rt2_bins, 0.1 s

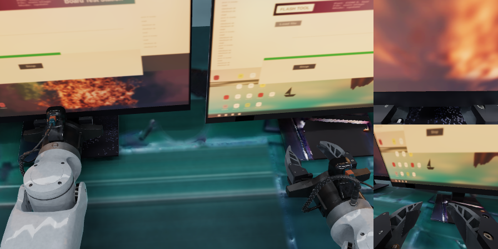R 552 -256 81, 96 16 -22, 17 -99 1, 59. L 710 211 56, 97 4 -25, 4 -100 -1, 50. Camera 88 -1 803, 60 -4 -80, -6 -100 0

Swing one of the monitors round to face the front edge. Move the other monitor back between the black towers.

0 127 118 127 129 127 124 1 129 128 127 128 128 125 129
